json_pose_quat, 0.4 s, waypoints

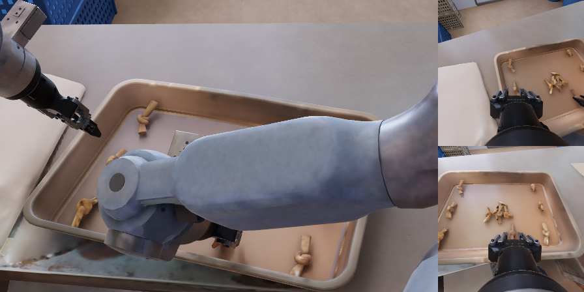R 512 -78 26, 48 -14 -87, -27 -96 0, 34. L 669 159 99, 38 -21 -90, -48 -88 0, 34. Camera 0 -198 705, 71 15 -69, 11 -99 -11
{"right": {"position": [0.512, -0.078, 0.026], "rotation": [0.036, 0.957, -0.133, 0.257], "gripper": 0.034}, "left": {"position": [0.669, 0.159, 0.099], "rotation": [0.057, 0.944, -0.242, 0.218], "gripper": 0.034}}

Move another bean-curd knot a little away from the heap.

{"right": {"position": [0.525, -0.115, 0.089], "rotation": [0.023, 0.964, -0.090, 0.250], "gripper": 0.035}, "left": {"position": [0.628, 0.080, 0.086], "rotation": [0.050, 0.947, -0.259, 0.185], "gripper": 0.035}}
